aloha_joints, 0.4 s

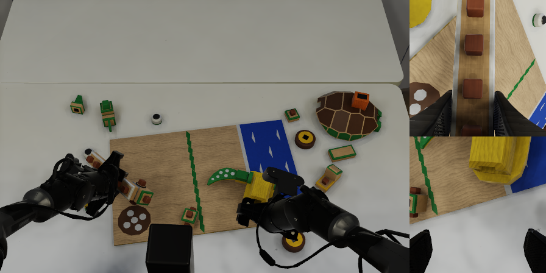R joints 36 79 -40 6 31 40, 233 -121 117, 33 30 -90, -9 -94 -34, 77. L joints -21 81 -36 1 11 -85, 315 192 110, 57 -22 -79, 70 -38 61, 31. Camera -239 -34 1082, 58 3 -82, 6 -100 0
[-0.369, 1.414, -0.620, 0.022, 0.183, -1.477, 0.31, 0.624, 1.384, -0.697, 0.110, 0.538, 0.691, 0.77]

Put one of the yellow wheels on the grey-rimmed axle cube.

[-0.369, 1.418, -0.629, 0.015, 0.184, -1.476, 0.00, 0.613, 1.392, -0.673, -0.119, 0.720, 0.915, 0.78]
